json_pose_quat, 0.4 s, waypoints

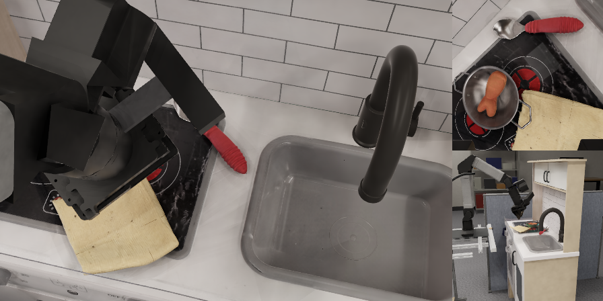R 326 -11 151, 45 7 -89, -57 -75 -34, 30. Camera 98 -205 632, 52 12 -85, 23 -97 0
{"arm": {"position": [0.326, -0.011, 0.151], "rotation": [0.111, -0.914, 0.334, -0.203], "gripper": 0.030}}

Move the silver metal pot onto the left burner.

{"arm": {"position": [0.405, -0.038, 0.131], "rotation": [0.148, -0.942, 0.139, -0.266]}}
